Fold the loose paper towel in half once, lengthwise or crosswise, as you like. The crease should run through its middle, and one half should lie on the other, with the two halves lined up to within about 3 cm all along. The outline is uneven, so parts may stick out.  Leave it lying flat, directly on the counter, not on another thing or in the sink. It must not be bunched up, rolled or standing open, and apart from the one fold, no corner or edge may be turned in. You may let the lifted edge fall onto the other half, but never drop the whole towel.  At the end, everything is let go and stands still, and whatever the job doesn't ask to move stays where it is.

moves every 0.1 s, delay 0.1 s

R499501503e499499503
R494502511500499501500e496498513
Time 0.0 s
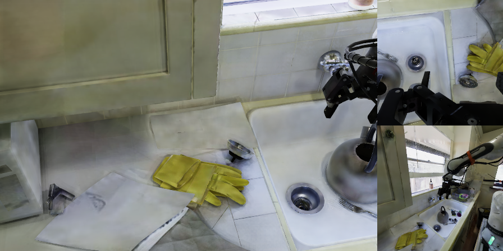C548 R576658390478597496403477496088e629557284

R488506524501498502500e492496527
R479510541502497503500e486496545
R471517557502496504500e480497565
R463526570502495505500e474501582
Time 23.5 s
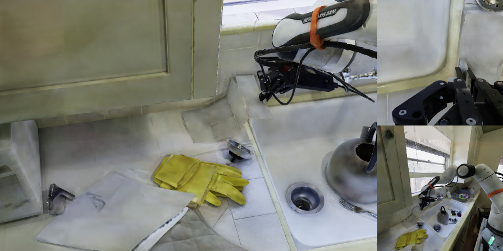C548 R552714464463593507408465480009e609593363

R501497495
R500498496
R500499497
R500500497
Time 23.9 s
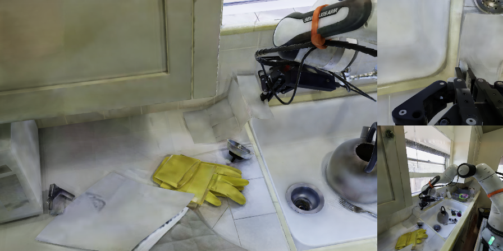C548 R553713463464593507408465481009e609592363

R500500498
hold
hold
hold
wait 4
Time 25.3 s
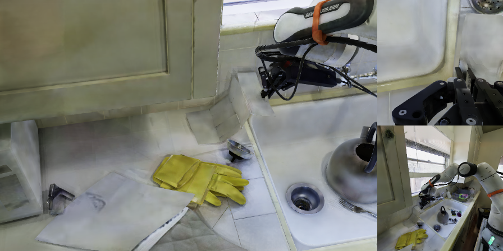C548 R552707463464593506408466481009e609589360

R493427497500499502491
R486435495500499503491
R472460493499500505491
R460481493498500507491
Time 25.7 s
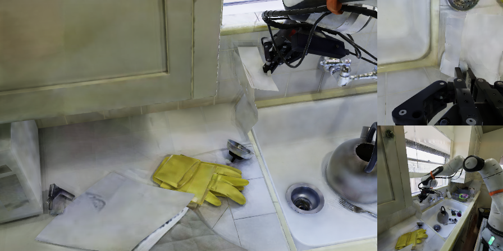C548 R550684462462592506409464481009e611580353

R463497495498500507491
R459510497498500509491
R457517500498500511491
R463518504499501511491
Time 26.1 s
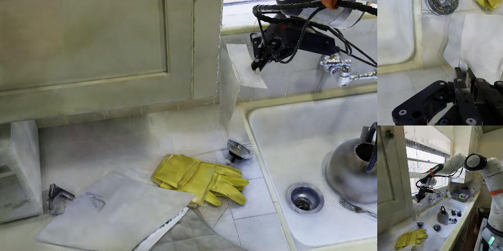C548 R541681458459591504410460481009e609579352

R459521507500501512491
R455522508500500513491
R459519509501500512491
R456520510501500512491
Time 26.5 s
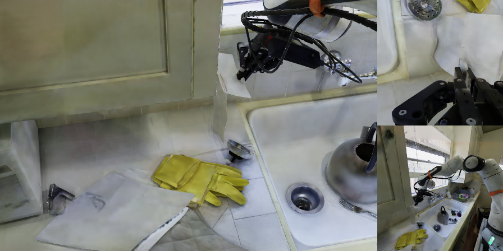C548 R532687455452588501413453483009e608582354

R453521510501500513491
R452521510501500513491
R450523510501500514491
R449524510501501514491
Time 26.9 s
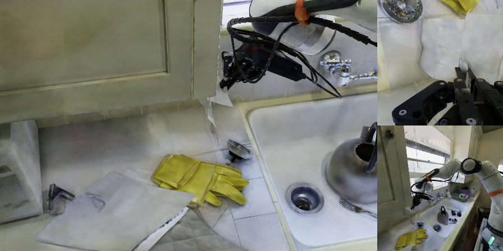C548 R521692453446584499417447484009e605587358

R451524511501501514491
R454529511501501512491
R457533512501502511491
R460535513502502510491
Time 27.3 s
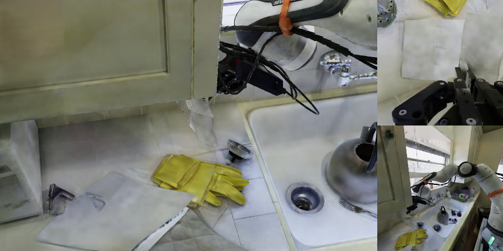C548 R509699450439580497422440484009e602594362

R463539514502502509491
R465542514502502508491
R469539515502502508491
R473542515503503507491
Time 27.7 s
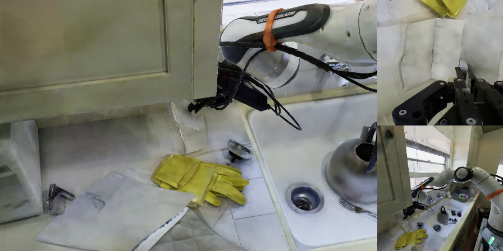C548 R501710449437577496424437485009e599602365

R476545516503503507491
R480541516503503506491
R499532520504503499491
R518522523506503492491
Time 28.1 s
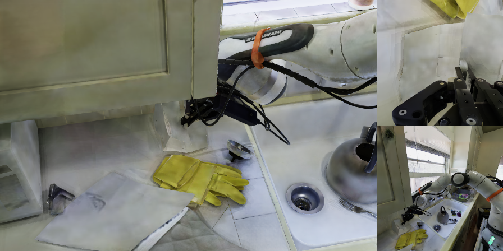C548 R496722448436577496424436485009e595611368

R520512522506502492491
R524508520506502489491
R525507516505502488491
R526508514505502487491
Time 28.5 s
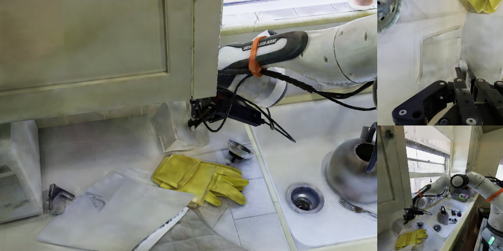C548 R503727452444583500419445482009e593613368

R522507510504502489491
R519508506503502490491
R517509504502501491491
R515510503502501492491
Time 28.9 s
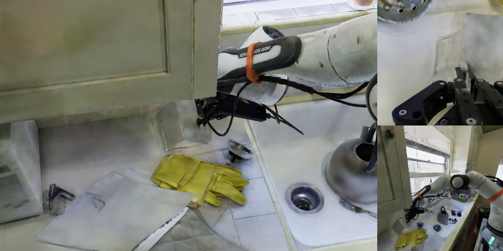C548 R509729455454589504413455481009e590612366

R513509502502501493491
R511509501501501493491
R510508501501501493491
R510508501501500494491
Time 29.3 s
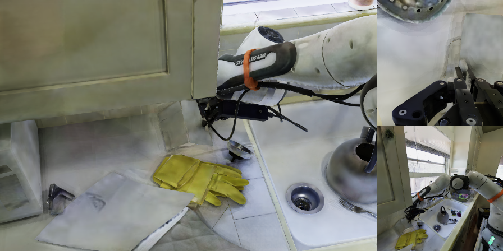C548 R512731456461592506409463481009e588612364

R508507501501500495491
R505505500
R503505500
R502504499
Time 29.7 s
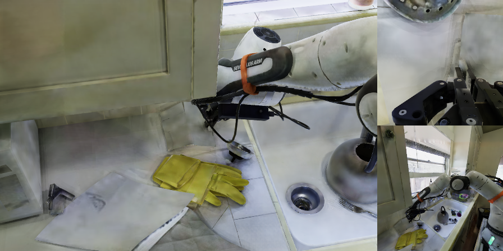C548 R514732456465594507408467480009e586612364

R502504499
R502504499
R501504499
R501504499
R501503499
R501503499
R501503500
R501503500
R500503500
R500503500
R500503499
R500503500
R500503500
R500503500
R500503500500500500527
R500503500500500500527
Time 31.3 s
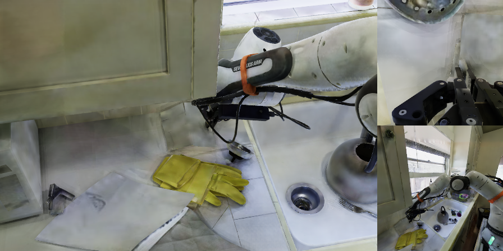C548 R514732456466594507407468480009e586612363

R500503500500500500527
R500502500500500500517
R500502500500500500508
R500502500
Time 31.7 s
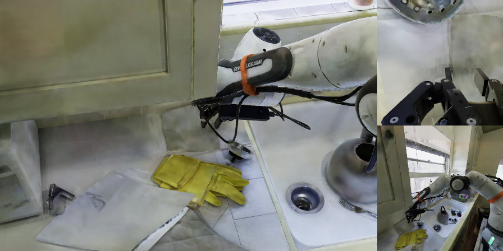C548 R514732456466594507407468480036e586612363

R500502500
R500502500
hold
hold
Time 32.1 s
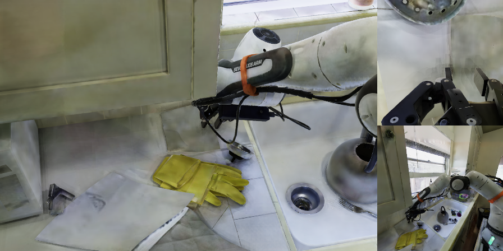C548 R515732456466594507407468480036e586611363

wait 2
R504487500
R508474499
R517460495
R526450490
R534446483
R540445477
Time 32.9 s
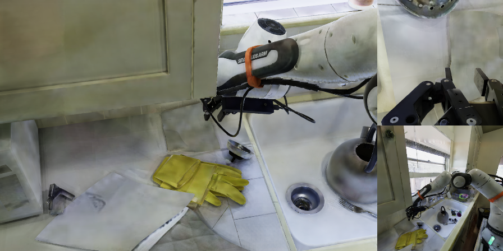C548 R517724457466594509407468481036e588605361

R544446474
R545447472
R533461476
R521475480
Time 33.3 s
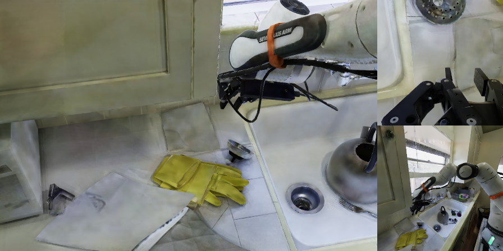C548 R528710453467594508407469482036e594591356

R511488485
R504496490
R502499493
R500497496
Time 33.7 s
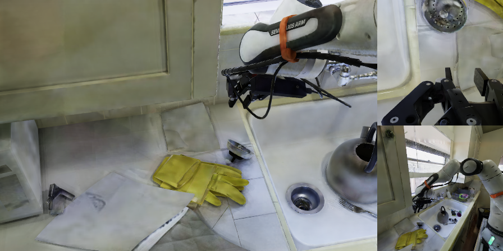C548 R532706450467594507407469482036e597586353

R499496498
R499495499
R499495499
R499495499
R499495499
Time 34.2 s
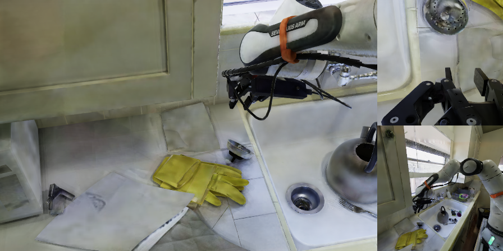C548 R532707449468594507407469482036e597586353

R499495499
R499495498
R499497498
R499498498
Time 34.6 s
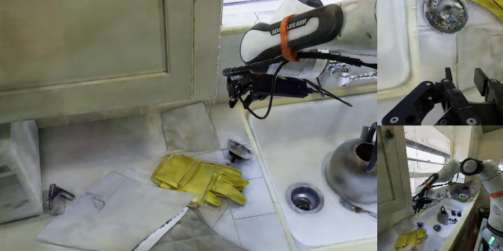C548 R532706450467594507407469480036e598585353

R499499498
hold
hold
hold
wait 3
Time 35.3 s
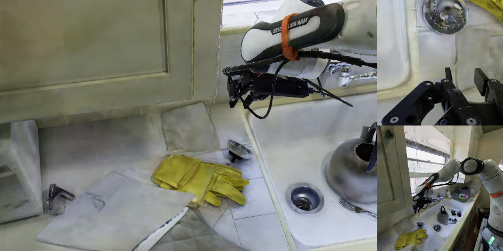C548 R532705449466594507407468480036e598585353

hold
hold
hold
hold
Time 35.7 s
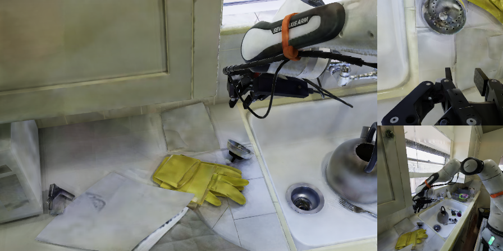C548 R532705449466594507407468480036e598585353

hold
hold
hold
hold
